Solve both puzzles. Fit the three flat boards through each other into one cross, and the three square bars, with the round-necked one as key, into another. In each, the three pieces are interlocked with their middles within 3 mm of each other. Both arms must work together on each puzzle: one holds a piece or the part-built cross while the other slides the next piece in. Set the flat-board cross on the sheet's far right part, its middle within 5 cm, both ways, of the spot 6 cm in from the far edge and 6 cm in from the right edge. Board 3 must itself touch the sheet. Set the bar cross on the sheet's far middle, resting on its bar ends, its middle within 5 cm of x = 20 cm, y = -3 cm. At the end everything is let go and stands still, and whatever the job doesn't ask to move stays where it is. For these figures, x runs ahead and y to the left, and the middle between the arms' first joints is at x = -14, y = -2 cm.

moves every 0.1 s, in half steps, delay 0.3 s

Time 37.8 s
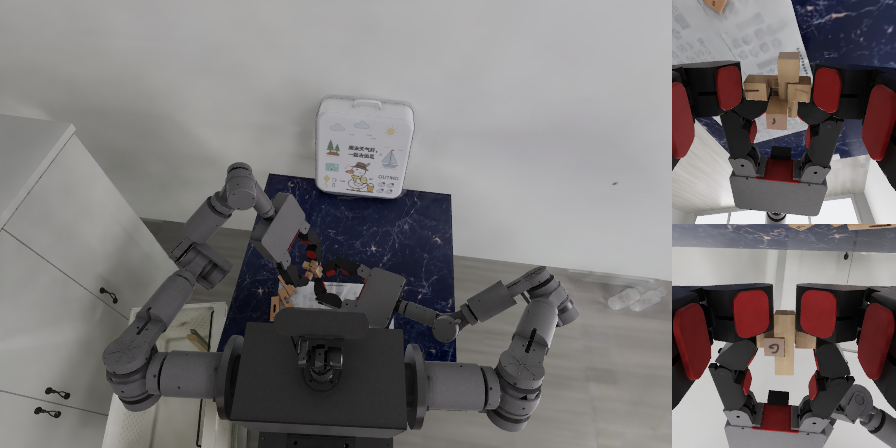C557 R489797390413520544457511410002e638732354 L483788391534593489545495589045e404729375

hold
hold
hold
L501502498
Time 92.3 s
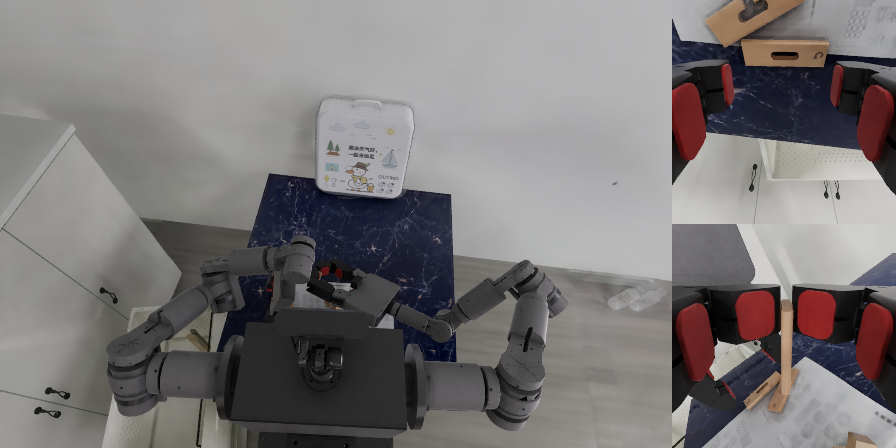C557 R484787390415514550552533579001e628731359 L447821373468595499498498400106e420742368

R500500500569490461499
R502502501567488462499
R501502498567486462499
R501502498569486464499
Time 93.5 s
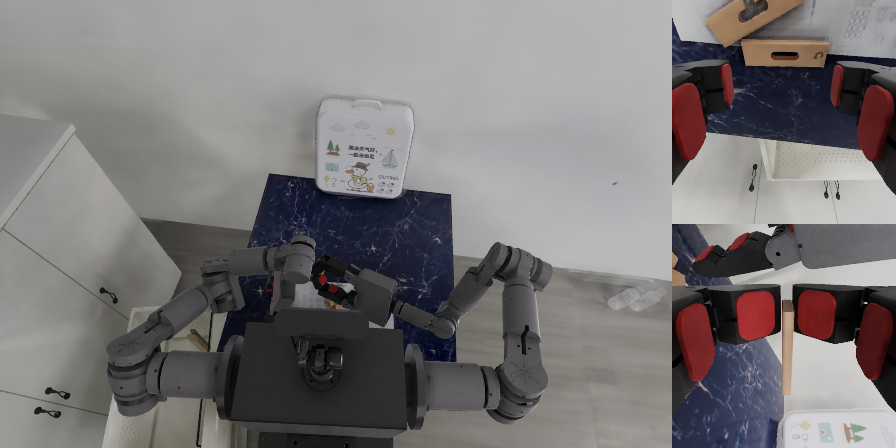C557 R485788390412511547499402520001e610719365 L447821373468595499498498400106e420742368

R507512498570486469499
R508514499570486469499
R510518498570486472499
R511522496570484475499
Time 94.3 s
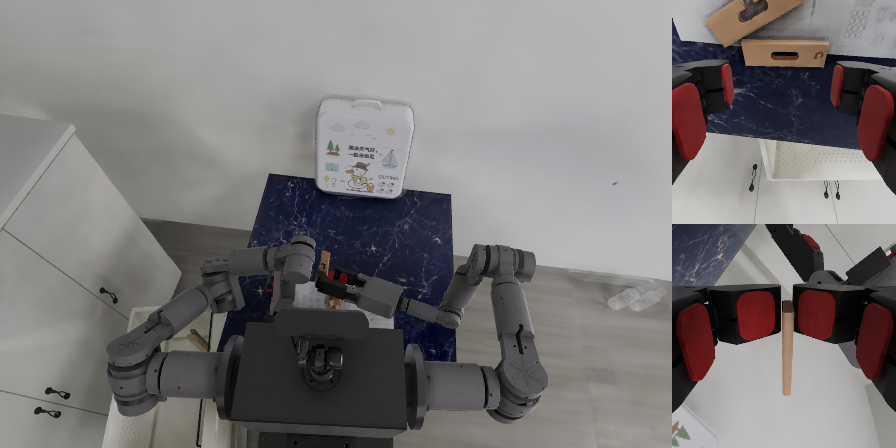C557 R489795390407506537467442426001e598723365 L447821373468595499498498400106e420742368

R507514501557488485499
R500506497543490489499
R500506497521496494499e443520478
R497500497507500498499
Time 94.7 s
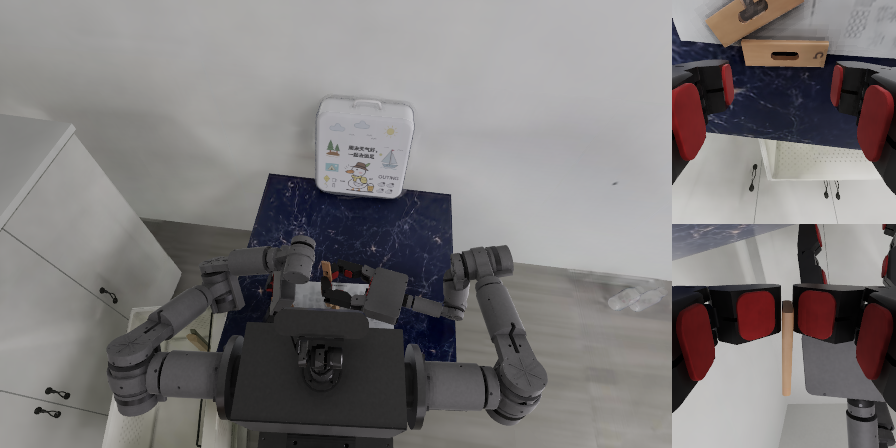C557 R492799390405504530470488405001e585728363 L447821373468595499498498400106e420742368

hold
hold
hold
hold
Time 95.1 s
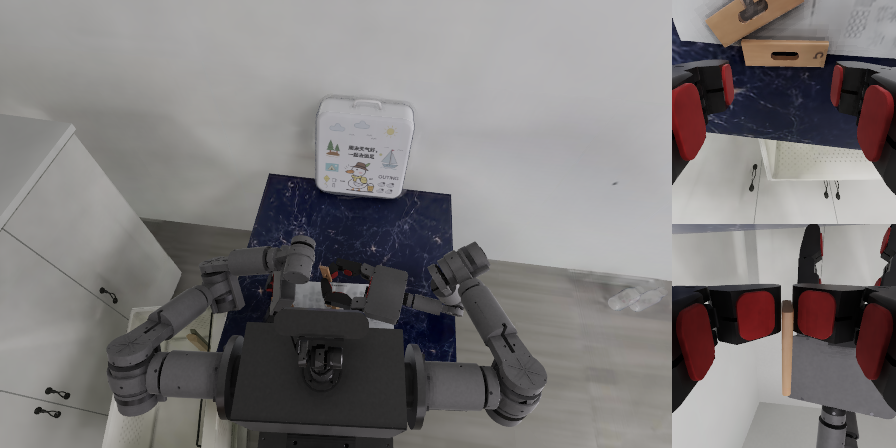C557 R492800389404504529471498404001e576732360 L447821373468595499498498400106e420742368

L500504500
L498510499
L498518499501502498500
L500524497
L500520497
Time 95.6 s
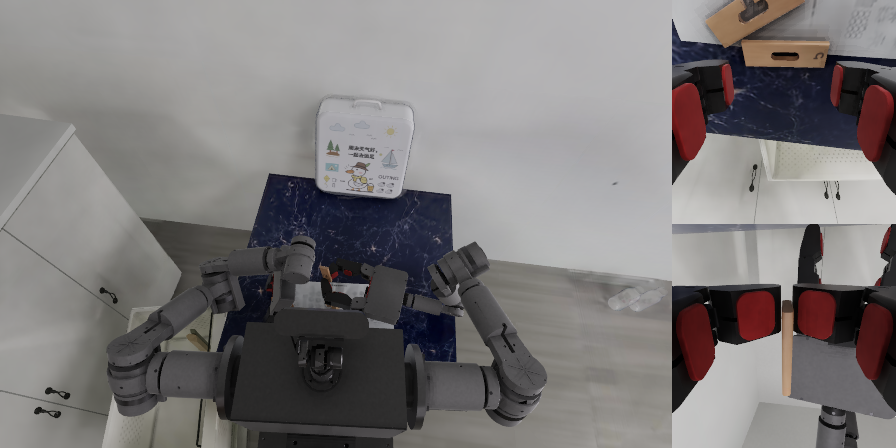C557 R492800389404504529471498404001e576732360 L447822373468595499498498400106e420744367

L498514499
L499506502
hold
hold
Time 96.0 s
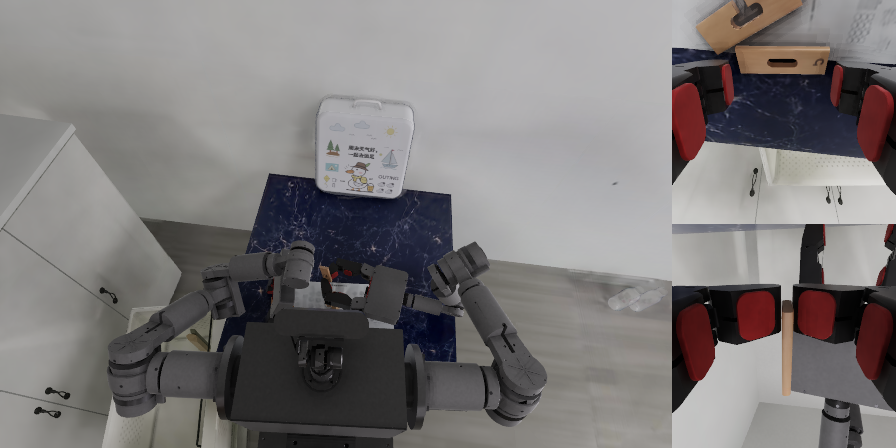C557 R492800389404504529471498404001e576732360 L448826372469595500497499400106e420748366

hold
L498504499
L500506500
L500504500
hold
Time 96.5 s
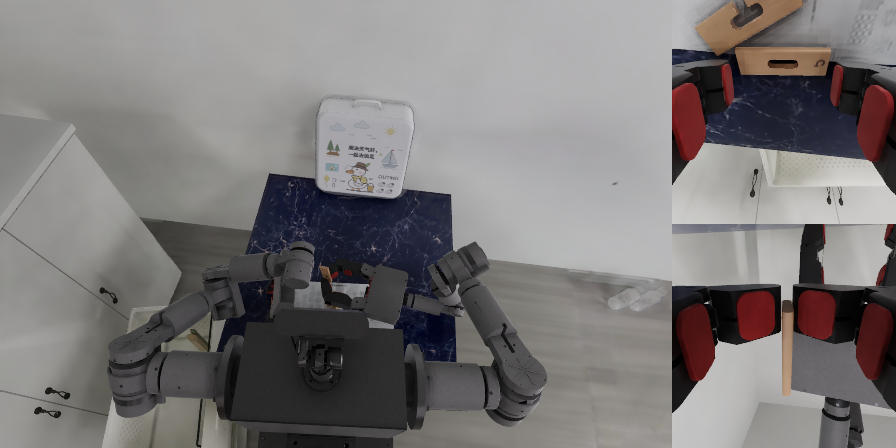C557 R492800389404504529471498404001e576732360 L448826373469595500497499400106e420749365

hold
hold
L500502500
hold
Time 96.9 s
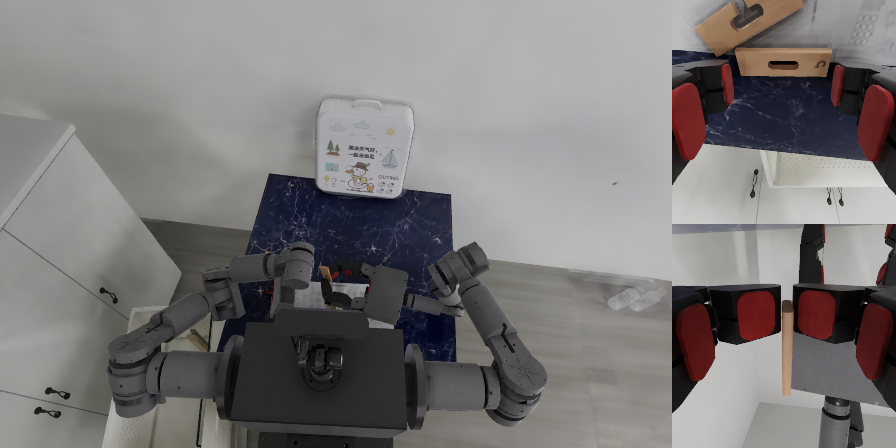C557 R492800389404504529471498404001e576732360 L448827373469595500497499400106e420749365

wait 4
L500504500
L500504500
hold
hold
hold
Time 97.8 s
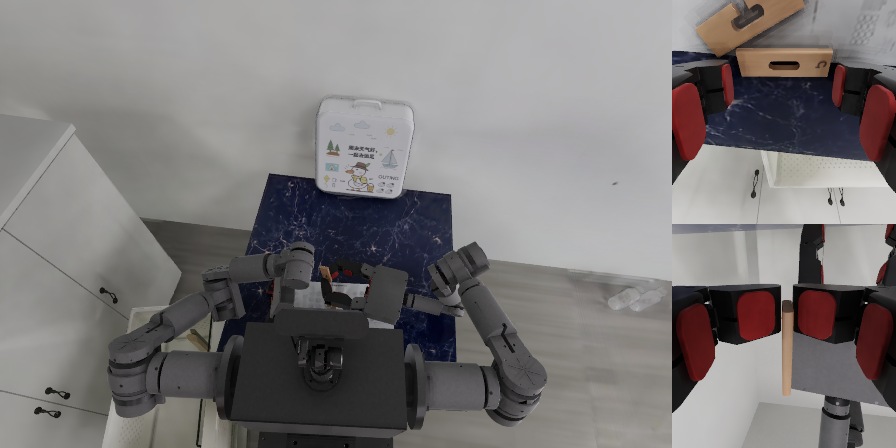C557 R492800389404504529471498404001e576732360 L448827373469595500496499400106e420749365

hold
L501502498498500499460
L501502498498500499460
L500500500500498500460
L500498500500500500460
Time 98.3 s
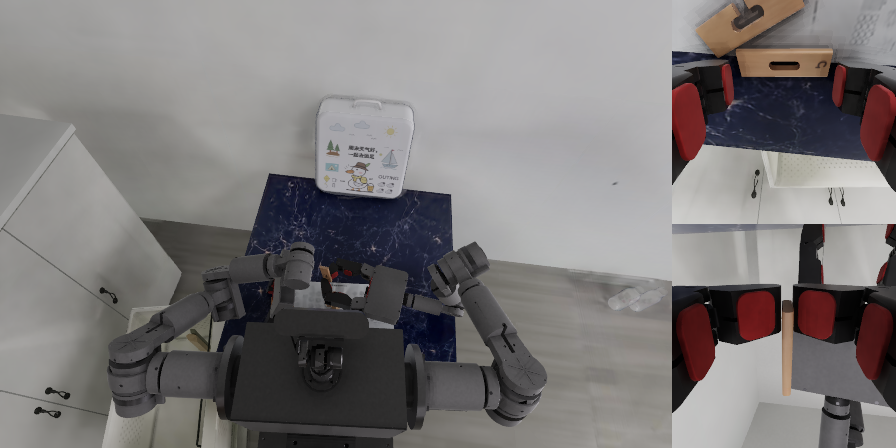C557 R492800389404504529471498404001e576732360 L448827372469595500496498400088e420750365

L500498500500500500460
L500500500500500500460
L500500500500500500460
hold
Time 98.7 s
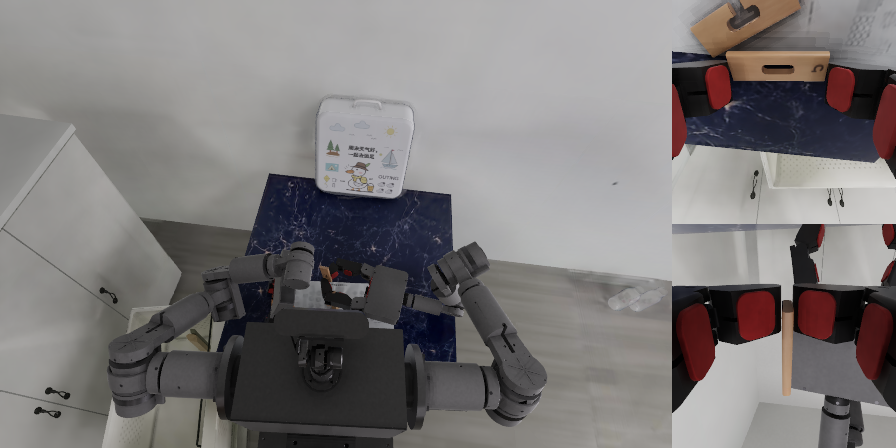C557 R492800389404504529471497404001e576731360 L448827372469595500497498400070e421749365

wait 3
R502498504490500502499 L504492498
R503496505481502505499 L507484498500502497490
R502496504463504511499 L506472499
R496494502448504516499 L503466500e497466516
R494490501432504522499 L507452501501492493490e488454524
R493488499424504523499 L513438500502486488490
R493490499421504523499 L515430504500474482490
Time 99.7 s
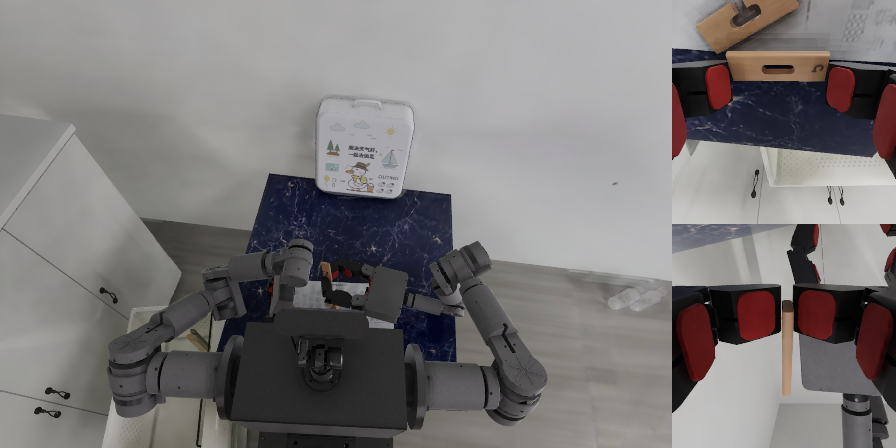C557 R492799390405504529471472409001e577730361 L449822372471596500496498400070e420747366

R492490501420504525499 L520426504499466476490e449450528
R493490502420504525499 L529424506497460469490e429444532
R494490501421504523499 L535424505495456465490
R494492501421504523499e529482509 L539428506492454465490
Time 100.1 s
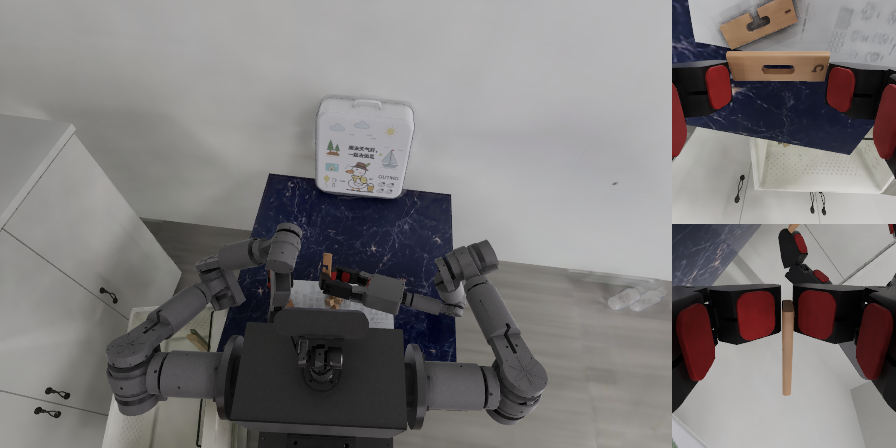C557 R490797390405504530480417447001e581726362 L453806373487599495517497401070e414738371

R494494501421504523499e531484510 L542432506490454465490e426474511
R496494502421504523499 L546436507485454464490e424480507
R494494501421504523499 L546436510484452466490
R494494501421506523499 L548444508480454468490
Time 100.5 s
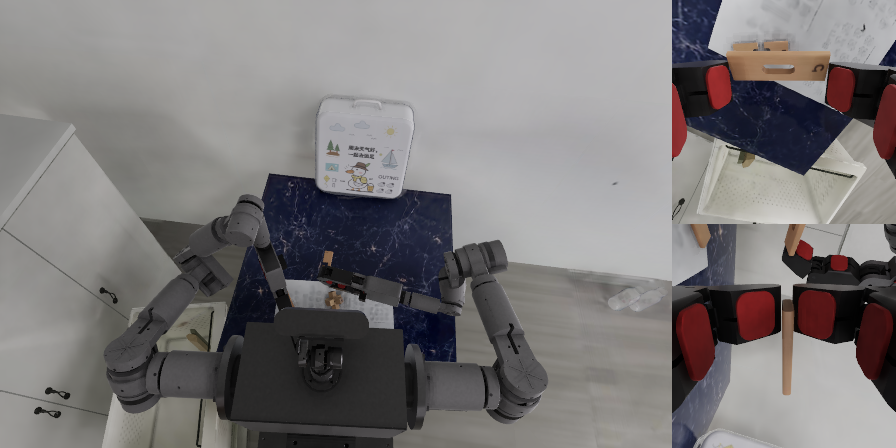C557 R489795390405504530494400496001e585723364 L461793373512599490543486411070e402733374

R494496501421506523499 L549450507474456468490
R496496502421504523499 L543458507476460472490
R496498502421504523499 L538464508479466475490
R496498502421504523499 L529476506486476483490
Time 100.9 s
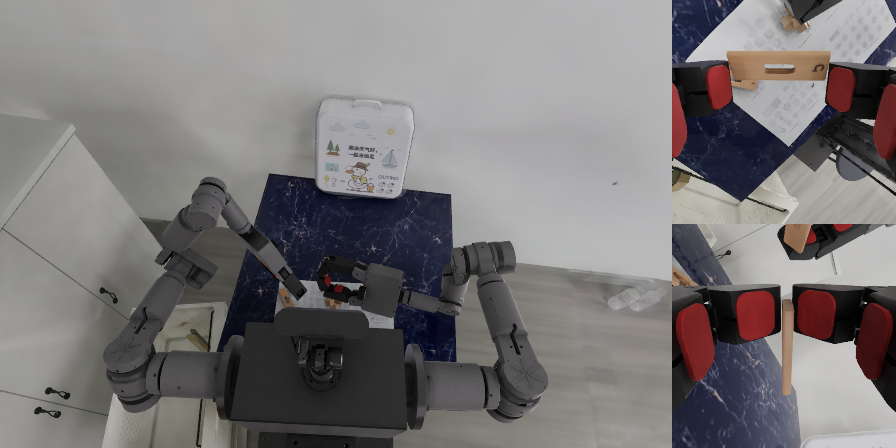C557 R488794390405505530512415552001e589721365 L471781375540591484563461433070e391734373

R494498501421504523499 L517486504489484491490
R496498502421506520499 L509492502494494495490
R496500502421506520499
R496500502421506523499
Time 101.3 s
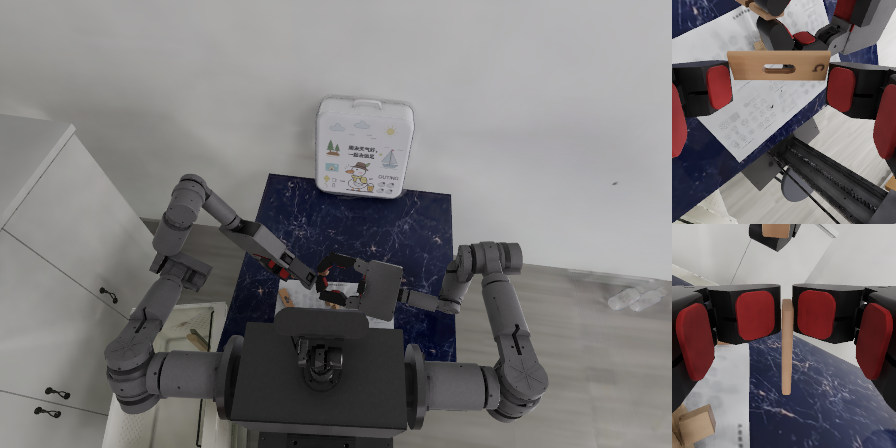C557 R486794391405506530526468591001e593719365 L477776376554582483568445451070e387739372

R499500502421506523499
R499502502421506520499
R497502503421506520499
R497502503421506520499
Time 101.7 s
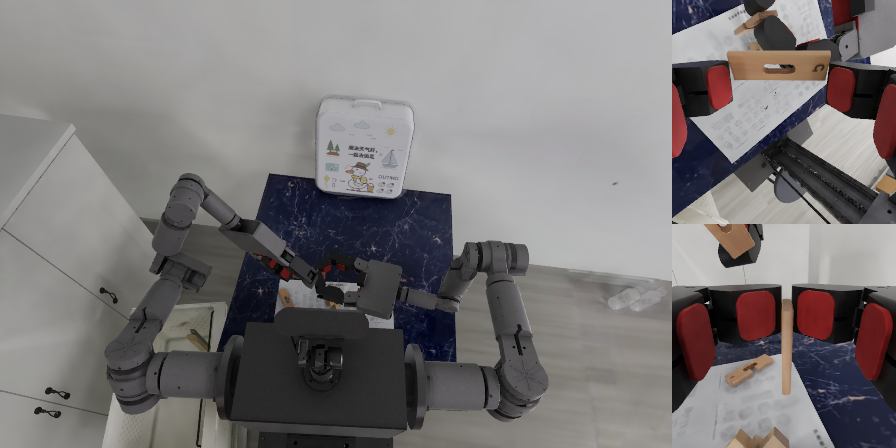C557 R486794391405508529530529591001e596717366 L477775377555582483568445452070e387739371

R497504503421506520499 Le511506499
R497504503421508520499 Le511506499
R497504503422508519499
R499506504422508519499
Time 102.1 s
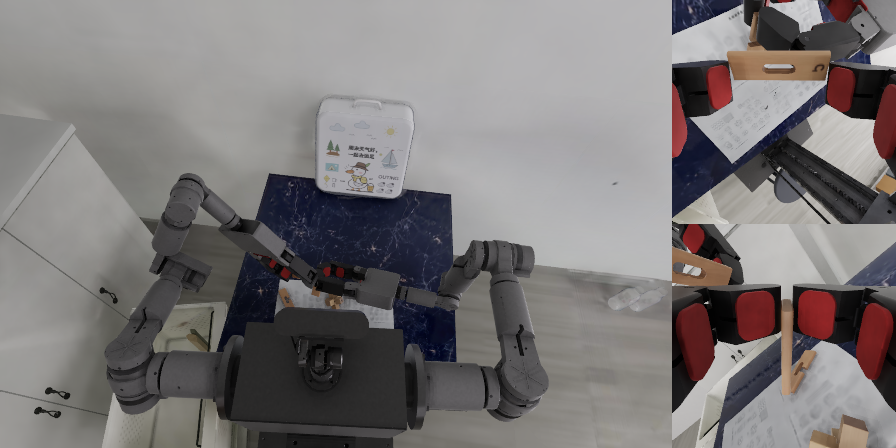C557 R485794391405510528525578557001e599716366 L476776377554582483568445452070e387740371

R499506504421508518499
R499506504421508518499
R499506504421510518499
R500508503421510518499
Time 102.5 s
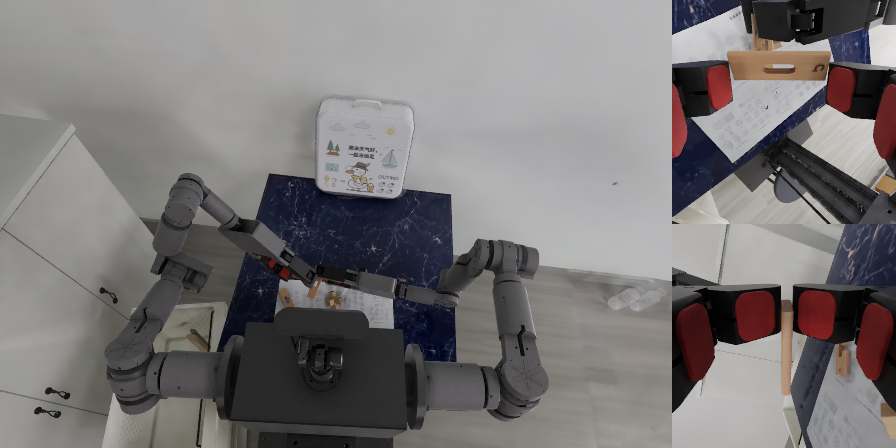C557 R485796392404513527516598509001e601715366 L477775377555582483568444452070e387740371

R500510503421510518499
R500510503421512518499
R500510503420512515499
R500508503430510512499e497492500
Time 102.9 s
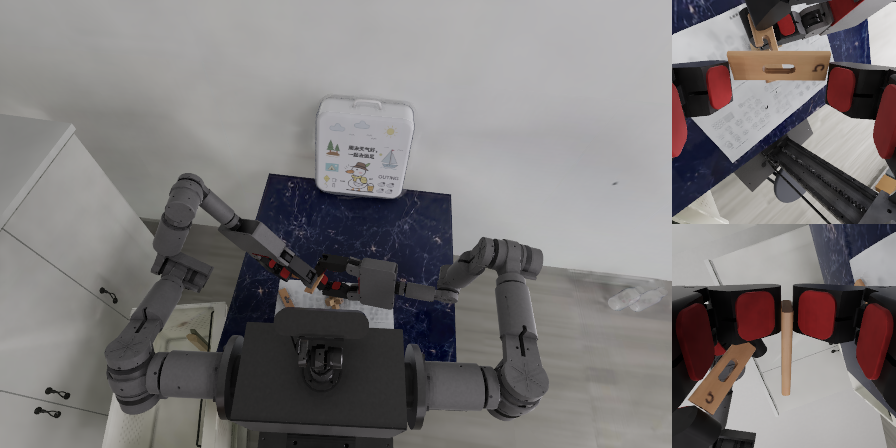C557 R484797392404515525501588452001e602713366 L477775377555582482568444452070e387740371

R499506504440508513499
R499504502458506510499
R500504500472504506499
R500502500487502503499
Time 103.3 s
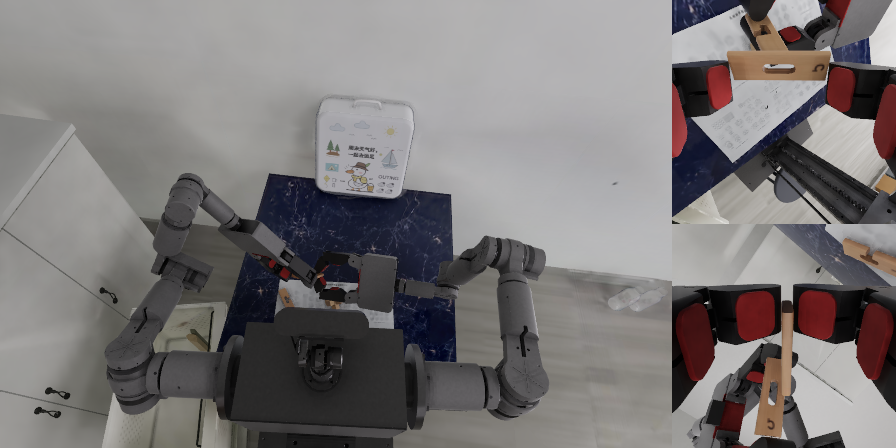C557 R484798393404518524488551415001e603712366 L477775377555582482568444452070e387740371

hold
hold
hold
hold
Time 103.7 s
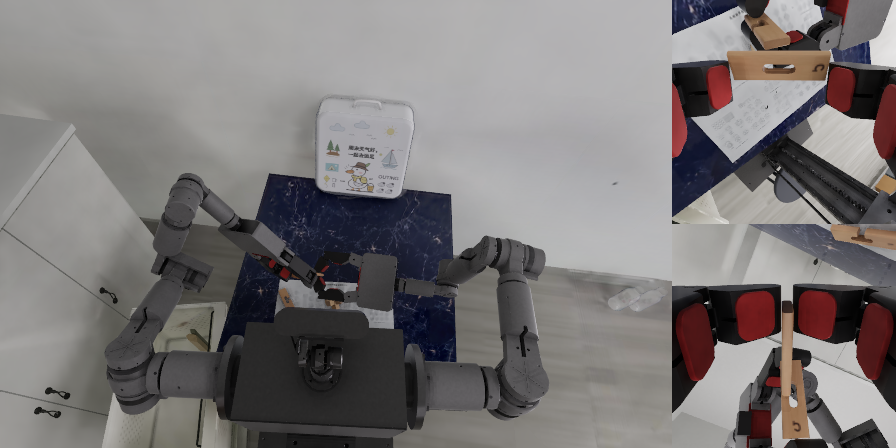C557 R484799393404518523486541410001e603712366 L477775377555582482568444452070e387740371

L502500504
L506502508500498500490
L508504512500496500490
L509506515499496502490
L505508509
L503508503
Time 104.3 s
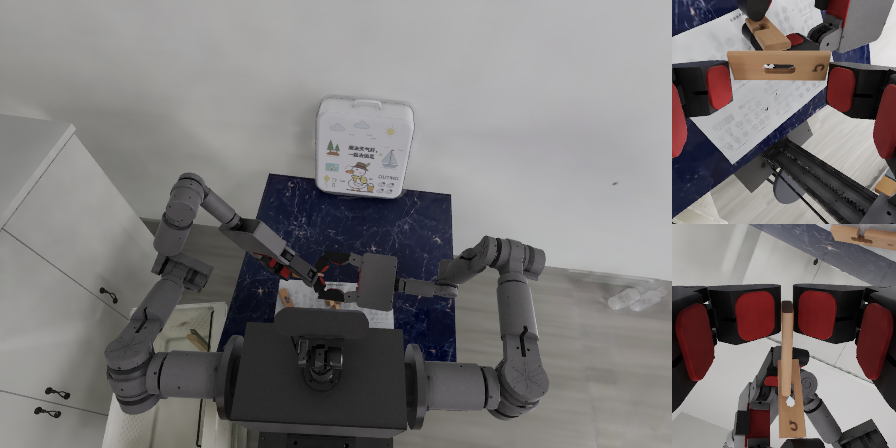C557 R484799393404518523486541410001e603712366 L478776379555582483569444454070e388740371

L502506501
hold
hold
hold
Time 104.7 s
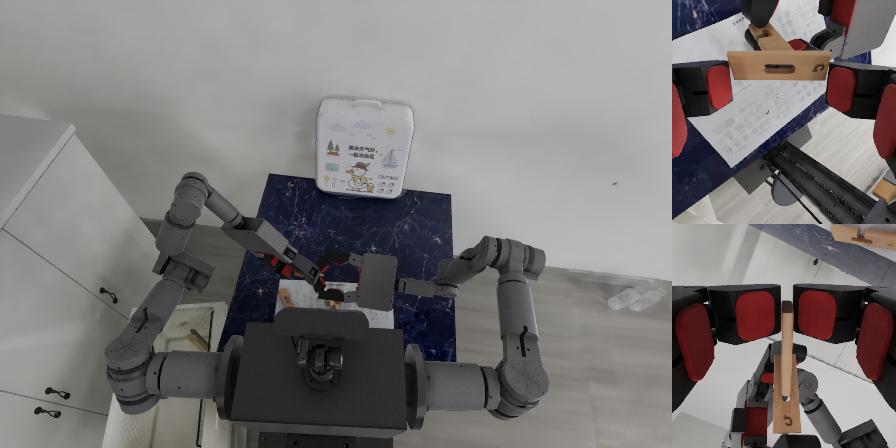C557 R484799393404518523486541410001e603712366 L478777379554582483570445454070e388740371

hold
L502502501
L503504503
L506506502
L506506502
L507502501
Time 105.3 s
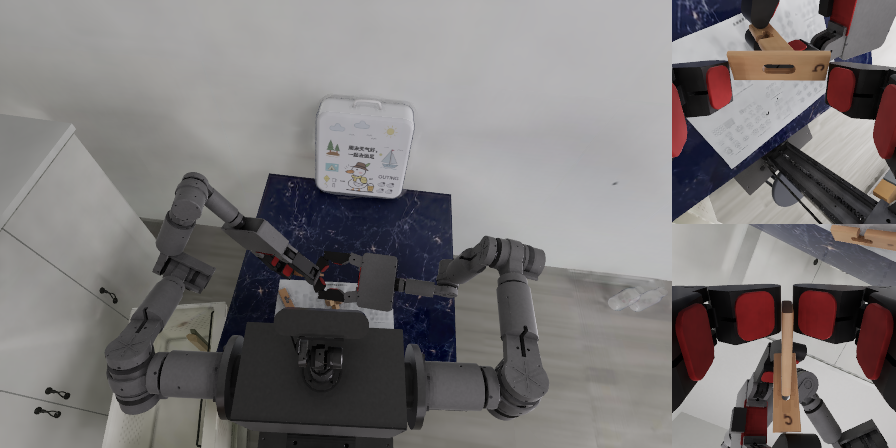C557 R484799393404518523486541410001e603712366 L479778380554582483570445454070e389741371

L510500500
L508500499500498503490
L504500501501498506490
L504502501503494513490
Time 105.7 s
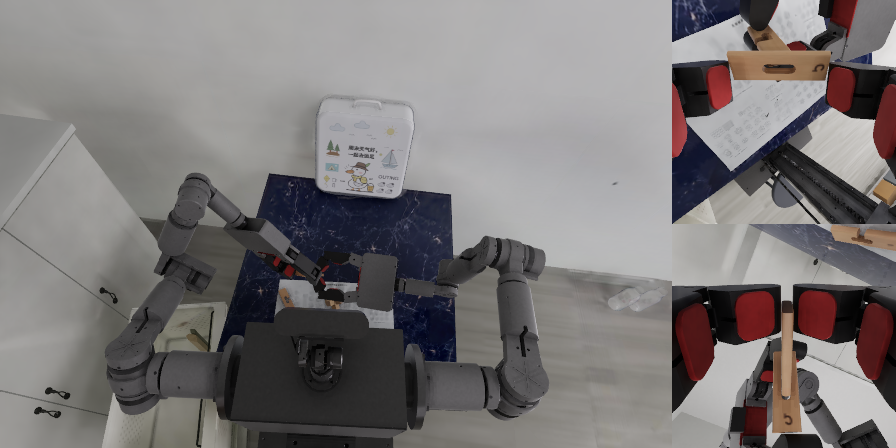C557 R484799393404518523486541410001e603712366 L480778380554582483570445454070e390740372

L504502501503492518490e542472512
L504502501503492521490e548464511
L504502501503492521490
L504500501505490519490
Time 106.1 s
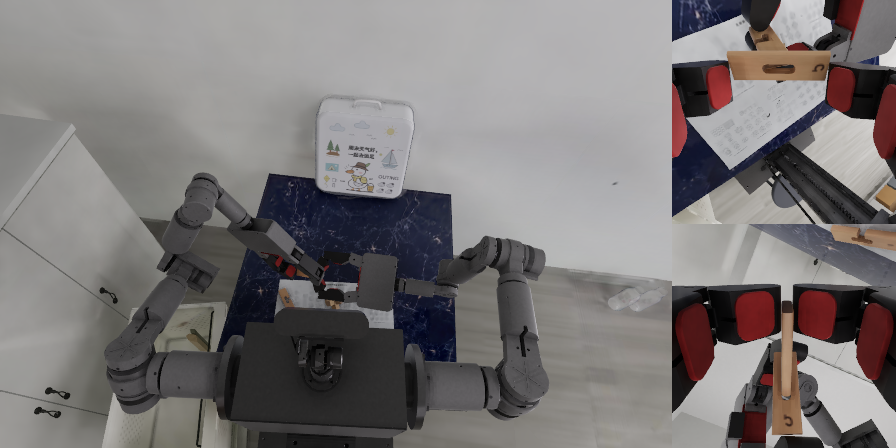C557 R484799393404518523486541410001e603712366 L481779380548587486576451456070e394736373

L504500501505490519490
L504500501505492522490
L503502503505492522490
L503500503504492517490
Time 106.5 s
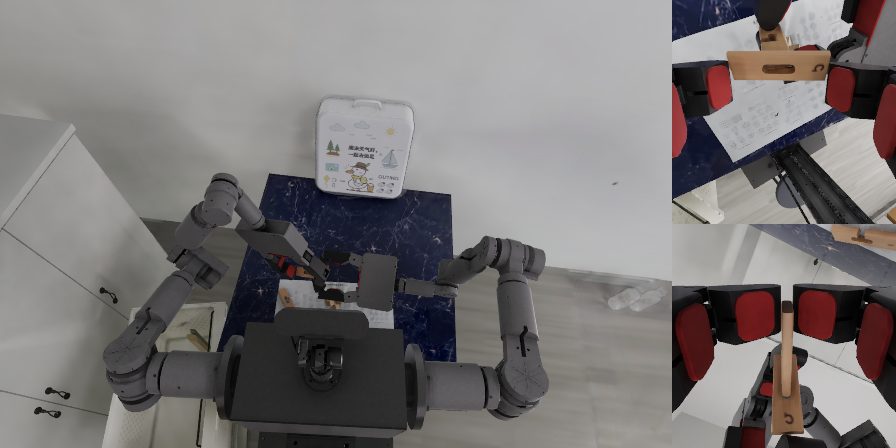C557 R484799393404518523486541410001e603712366 L482779380534594492586466461070e405727374

L504500501503494513490e518468500
Le504480501
hold
hold
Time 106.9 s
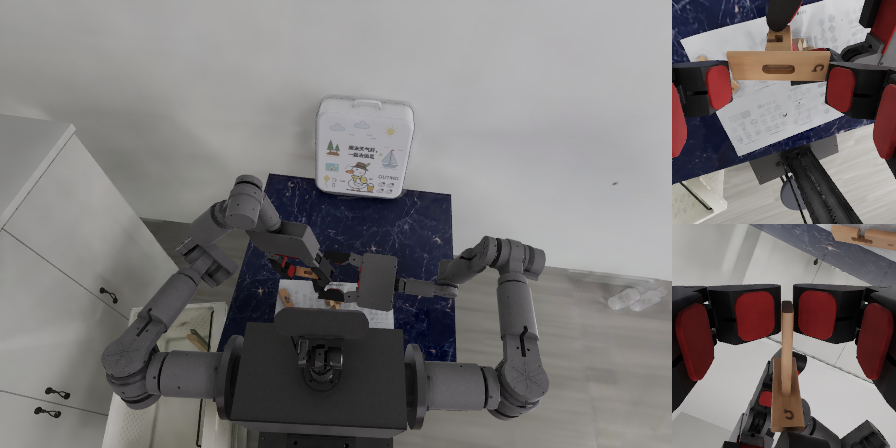C557 R484799393404518523486541410001e603712366 L482779380523597495591477465070e411721375

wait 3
L499504502501498498490
L499506504
L503512505503498497490
L505516507504498495490
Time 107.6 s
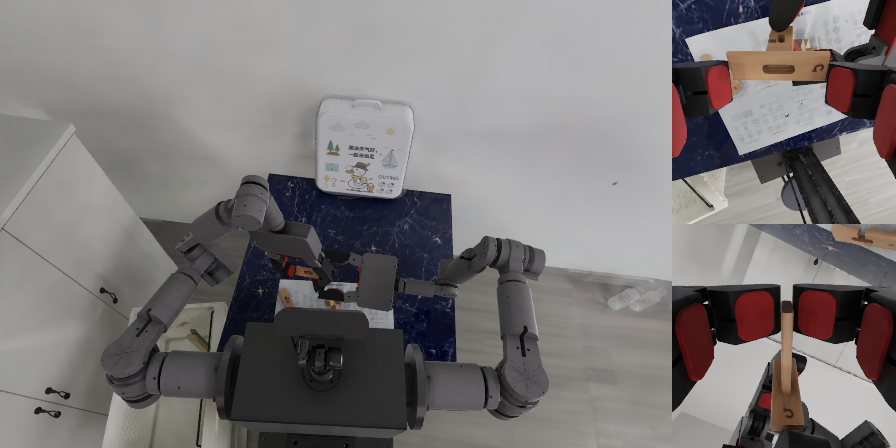C557 R484799393404518523486541410001e603712366 L483779380523597496591477465070e411720375

L505522507
L505524509
L508524509
L508522509
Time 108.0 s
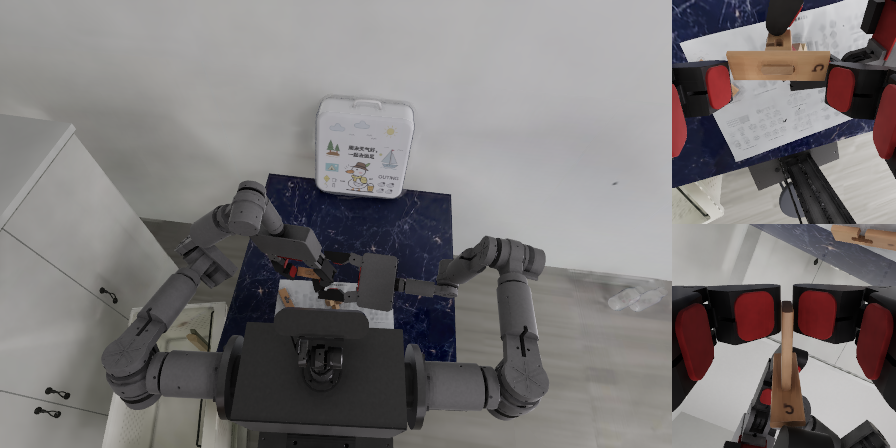C557 R484799393404518523486541410001e603712366 L484782381525597498591475466070e410723375

L506518508
L506516505
L506514505
L506514505
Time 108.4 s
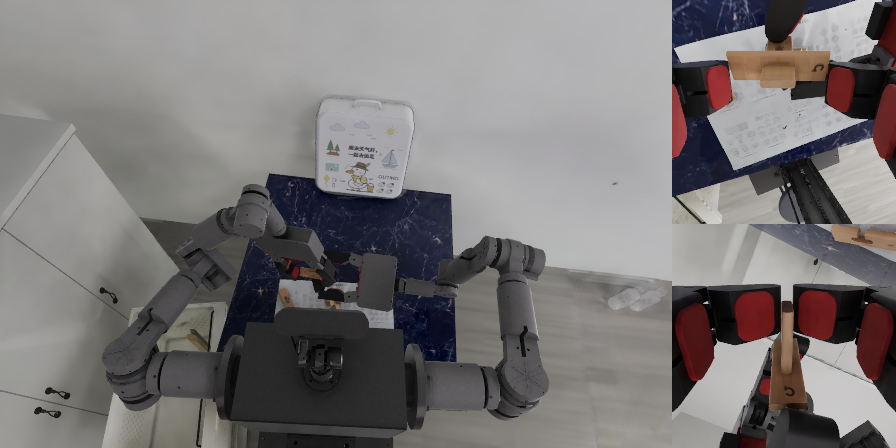C557 R484799393404518523486541410001e603712366 L486787383526597498591475466070e410726374

L506514505
L506514505
L507512504
L506508502
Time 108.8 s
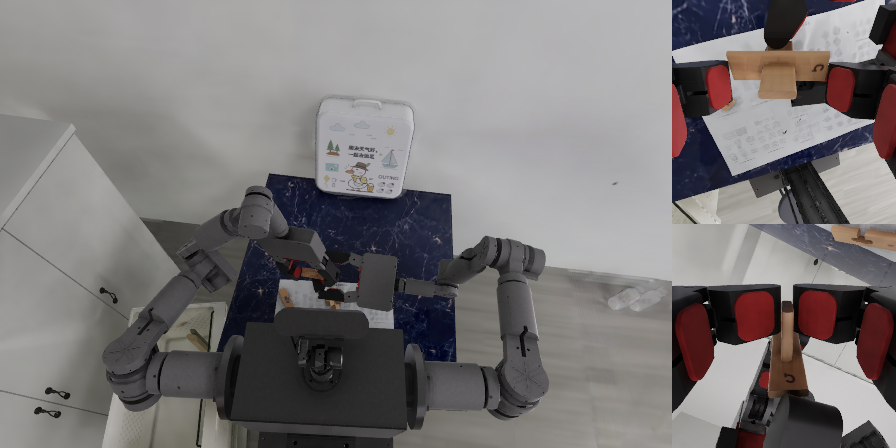C557 R484799393404518523486541410001e603712366 L487790384525597498591475466070e410727374

L502504501
hold
hold
hold
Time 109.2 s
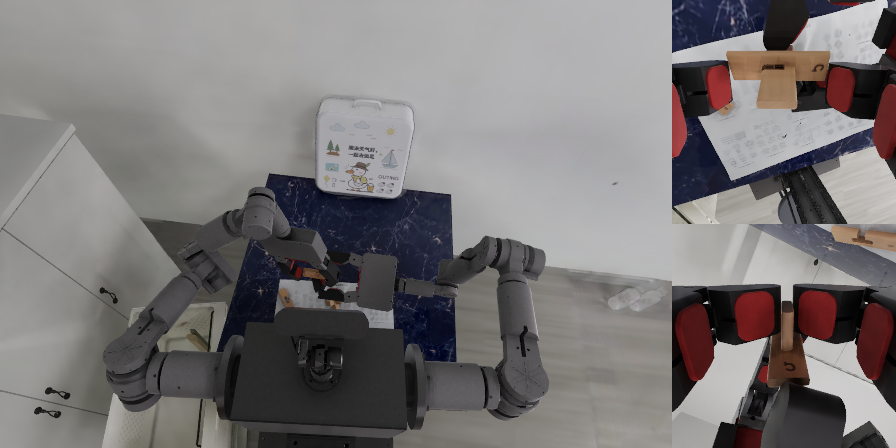C557 R484799393404518523486541410001e603712366 L487791385525597498591475466070e410728374

L496494502500500500540
L492488504502500501540
L490486502502500501540
L492486501500500500508
Re517502498 L489472494500500500520
Re520504498 L487460487
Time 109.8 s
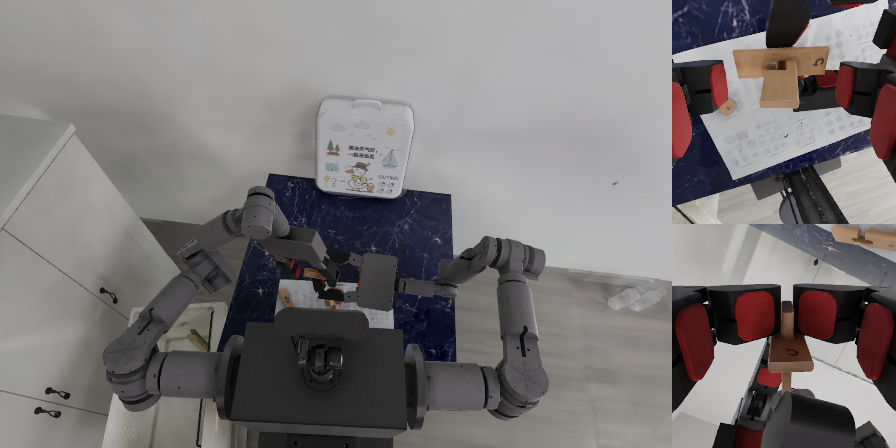C557 R485799393405518523486541410001e604712366 L486790385524597499591477466092e410727374

L482446480
L478438477
L472462477499508504500
L465488479500516510500
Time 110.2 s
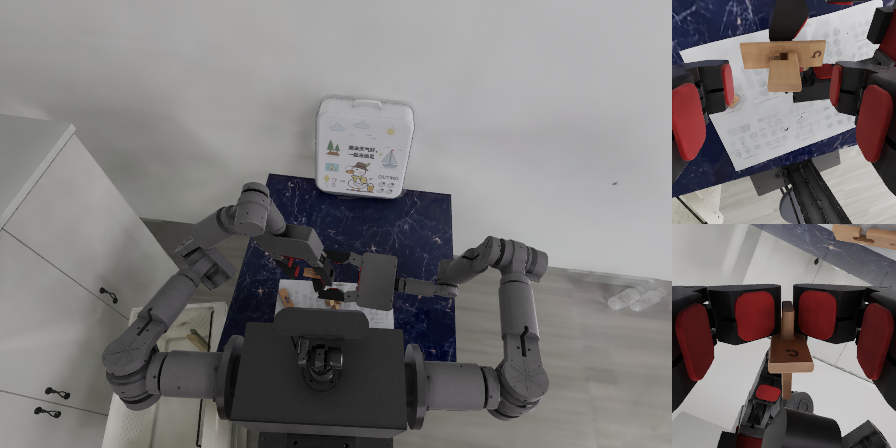C557 R485799393404518523486541410001e605712366 L483782383525597499591476466106e410723375

R501500498517496496499 L456542487501534521500
R505500497532492493499e517502498 L447584495500548531500
R507498495554490488499e514500499 L446604499495554535500
R507498495568486484499 L449606502492554532500
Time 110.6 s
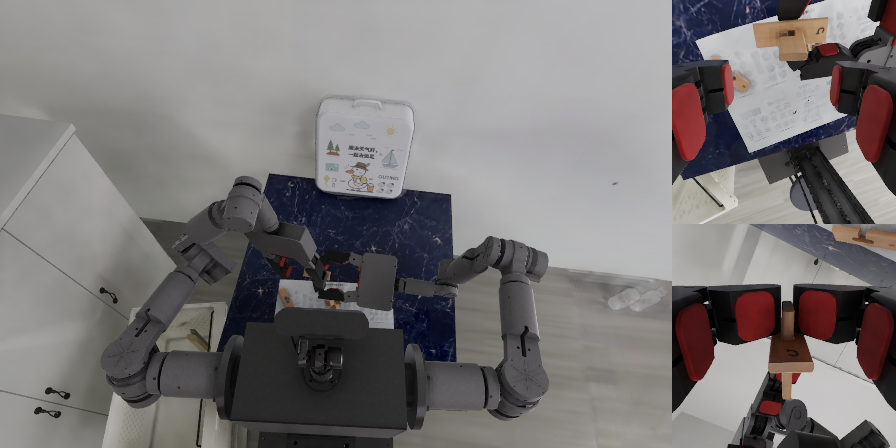C557 R484799393404518523487545412001e606712366 L476780379517598496587483454106e411719375

R507496501575486481499 L451606503487554531500
R509494502576486483499 L451606503485556531500
R510496503574486483499 L463596503487544523500e560542474
R510496503575486481499 L475584502489530517500e549552473
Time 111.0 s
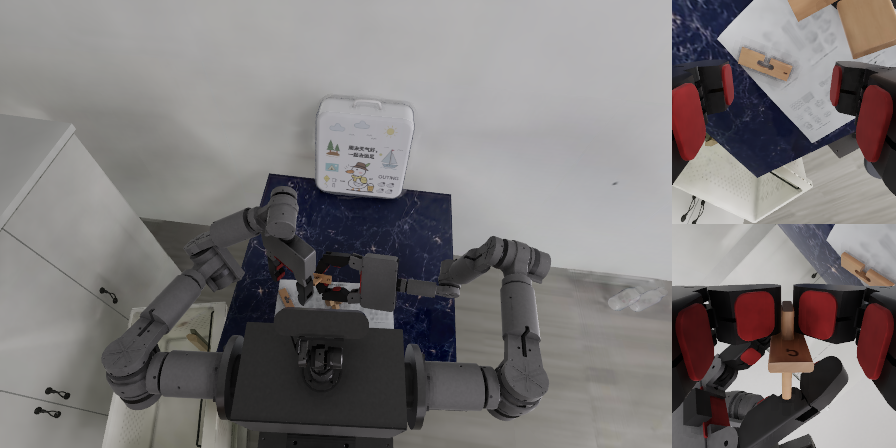C557 R486799393404518523503585447001e607712365 L464805379486598488560499420106e421724372

R509496502576486483499 L483560502495514509500
R510498500576488483499 L492538504
R508498499575488481499 L496518502
R510498500574486483499 L497506500e508512494
